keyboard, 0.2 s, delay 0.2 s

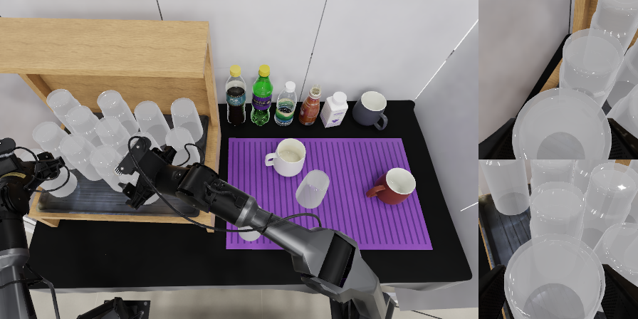R -232 600 284, -74 55 38, 46 0 89, 66. L -457 601 304, -33 65 68, 90 0 44, 60. Camera 865, -1 89 46, 100 1 0

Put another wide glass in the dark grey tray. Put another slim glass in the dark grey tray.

R> a2 f7 x41 L> a2 f4 w1 x41
